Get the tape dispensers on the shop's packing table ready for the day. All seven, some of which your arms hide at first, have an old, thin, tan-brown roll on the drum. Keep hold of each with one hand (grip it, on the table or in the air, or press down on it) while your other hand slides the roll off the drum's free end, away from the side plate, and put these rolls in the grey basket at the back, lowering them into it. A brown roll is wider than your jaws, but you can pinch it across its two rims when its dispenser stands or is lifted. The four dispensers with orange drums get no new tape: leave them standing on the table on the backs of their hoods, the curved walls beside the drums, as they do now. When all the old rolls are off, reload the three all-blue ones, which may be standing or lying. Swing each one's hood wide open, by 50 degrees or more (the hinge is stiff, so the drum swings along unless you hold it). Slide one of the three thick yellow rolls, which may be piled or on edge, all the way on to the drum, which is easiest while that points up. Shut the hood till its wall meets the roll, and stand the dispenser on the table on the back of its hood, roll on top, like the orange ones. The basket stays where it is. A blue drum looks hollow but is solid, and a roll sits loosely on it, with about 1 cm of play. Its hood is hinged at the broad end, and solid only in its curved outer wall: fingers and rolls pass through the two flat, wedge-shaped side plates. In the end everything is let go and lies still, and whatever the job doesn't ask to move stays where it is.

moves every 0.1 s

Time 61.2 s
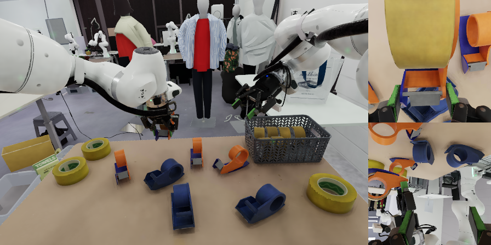C526 R546582418426560470547515413069e593525321 L477605423501595530598505479054e410518307

L558498467501540503490
L557498469501540503490
L554496469503539503490
L556496468504539502490
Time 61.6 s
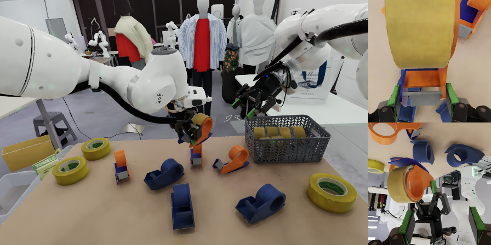C526 R545582418426559470547515413069e593525321 L501604409514595529568512428054e412517305

L544498476505530501490
L531500483503521501490
L513499494502510501490
L505498499
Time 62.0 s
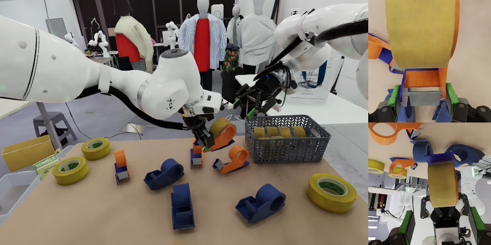C526 R545582418426559470547515413069e593525321 L512604402520594528547516413054e414518304

L499499502
hold
hold
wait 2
R493507497500499501500
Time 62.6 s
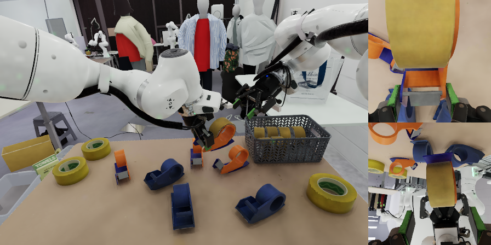C526 R545582418426559469548515413069e593524321 L512604403520594528547516413054e414518304

R485514493
R481518492499499501494
R482515493499500501494
R489508496500500501494
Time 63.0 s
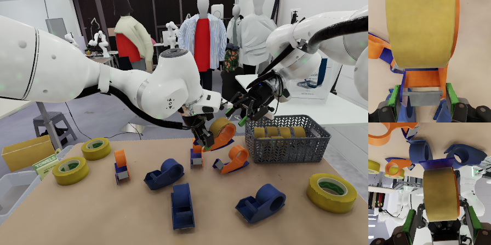C526 R538589415425558468548515414063e591524320 L512604403520594528547516413054e414518304

R493506497
R497502499
hold
R500500501500500501460
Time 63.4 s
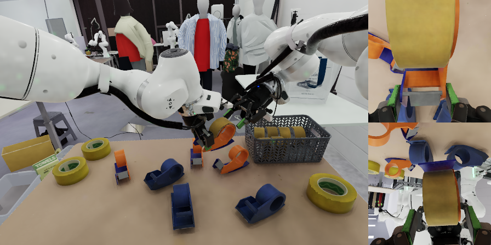C526 R537589414425558468548515414061e591523320 L512604403520594528548516413054e414518304

R500500500500500501460
R500500500499500500460
R500500500499500500460
R500500500500499500460
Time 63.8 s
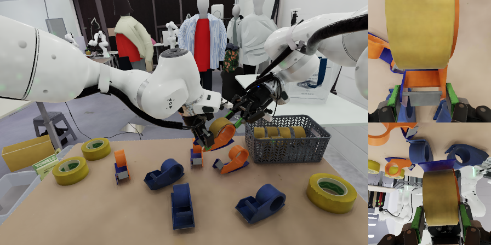C526 R537589414425557468548515414045e591524320 L512604403520594528548516413054e414518304

R501500500500500500460
R501500500500500500460
hold
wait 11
R495497508
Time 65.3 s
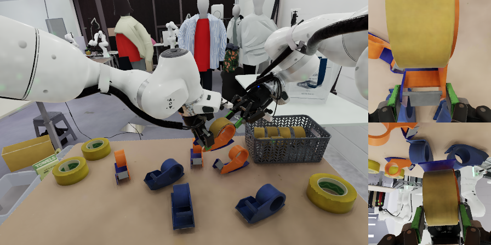C526 R537589415425557468548516414045e591524321 L512604403520594528548516413054e414518304

R491494517
R486493526
R484495528
R500484526501500500490
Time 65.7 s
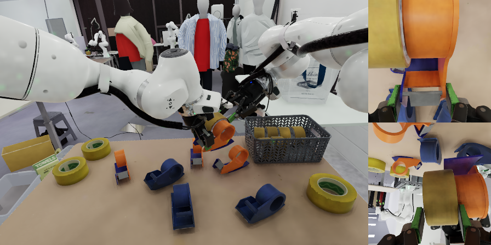C526 R533587424425558468548516414045e590529327 L512604403520594528548516413054e414518304

R515471524502500499490
R544476516514495492490
R559494510526490486490
R563507504530487481490
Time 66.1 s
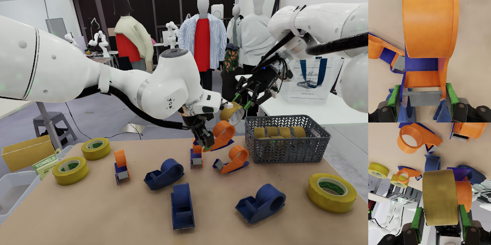C526 R552580430436574478560529425045e593529326 L512604403520594528547516413054e414518304

R563507501530485480490
R564508502529483478490 L486500509498490499490
R564509503527483478490 L472501516497480498490
R564509502525482476490 L454501526496470498490
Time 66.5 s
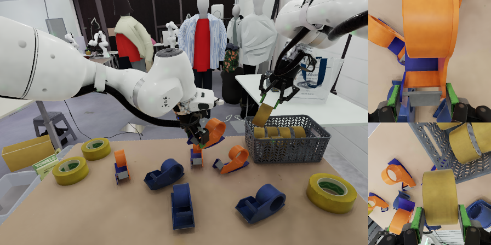C526 R579582431467594501585530457045e592518311 L504604408516594528565511425054e413518305

R565508503524481475490 L447501528495464497490
R559515503520483476490 L443501531496461498490
R554522502517484478490 L444501532497461498490
R536530503511489485490 L447504531499462498490
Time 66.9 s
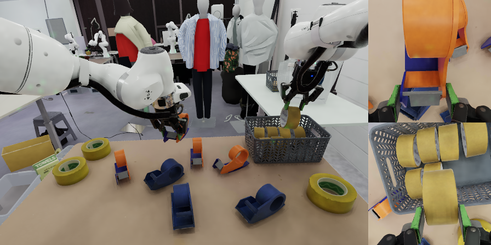C526 R603589432496597522599507486045e592513299 L480605421504596529596505472054e410518307

R521531502507494491490 L447508531500462497490
R510540502504497494490 L453528527501467497490
R509549503503498496490 L461544522502473498490
R504554502 L477561515502482499490
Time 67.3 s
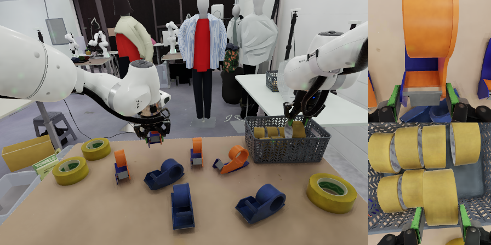C526 R608607431502596526600500491045e593513300 L462618432494595529599501517054e412521312

R502548503 L486564510502489500490
R499532503 L495549505501494499490
R499522502 L496535503501497499490
R499508503501500500514 L498519501
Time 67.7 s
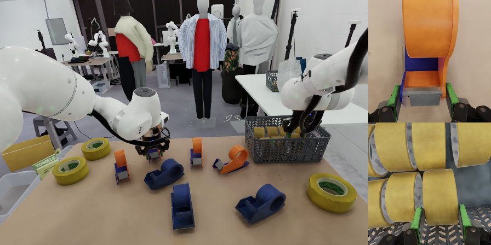C526 R609620432503596527600500491045e593515305 L459638434492595530597500525054e416526318

R498501502501500500513 L499515500
R498499502501500500513 L501508500500500500522
R499499501501500500508 L500502500500500500522
R500488500 L500500500500500500522
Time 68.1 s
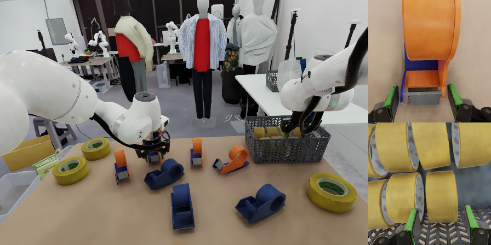C526 R608620432503596528600500491058e593515304 L459641434492595531597500525066e417527319

R499476499 L500500500500500500515
R499458496 L501488496499500500506
R499451495 L502476492
R500460497 L504458487498504501500
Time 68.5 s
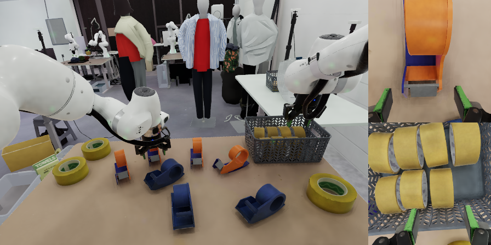C526 R608603431502596528600500491058e593513298 L460634432493595530597500524076e415525316

R500474498 L505451485498507502500
R500492501 L510457481495518503500
R499498501 L516466478492529505500
L520484477490534504500
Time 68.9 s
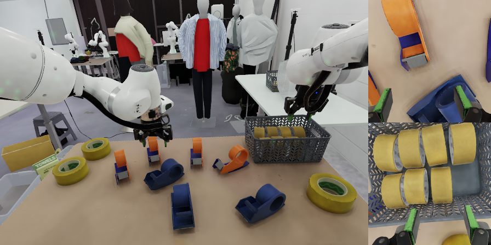C526 R608599430503596528600500491058e593512296 L465617424496597525599506492076e410519310

L519495478490534503500
L519501477491535501500
L519500477492535500500
L519498476493535500500
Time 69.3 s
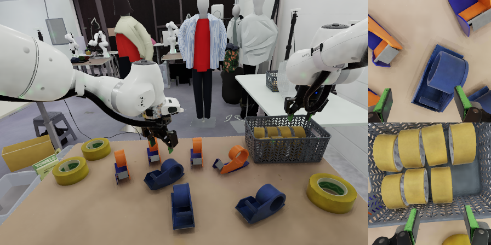C526 R608599430503596528600500491058e593512296 L473617415503599513582505443076e409518309

L518499476493535499500
L514499482495526498500
L509499488497518498500
L504499495499509499500
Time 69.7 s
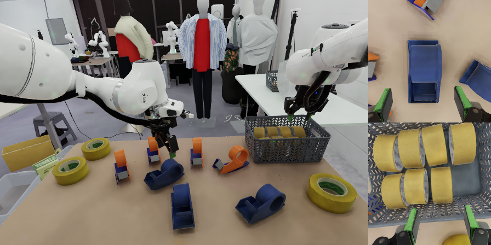C526 R608599430503596528600500491058e593512296 L478617408508600506557501418076e408518309

L502500496
hold
hold
hold
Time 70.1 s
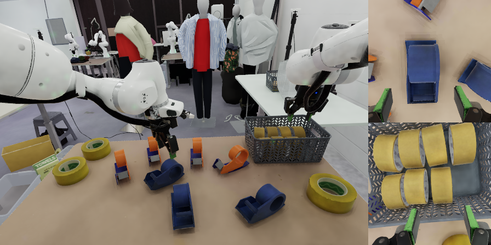C526 R608599431503596528600500491058e593512296 L478617408508600506557500418076e408518309

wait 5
L501510501
L502520501
L504529503
L504529503
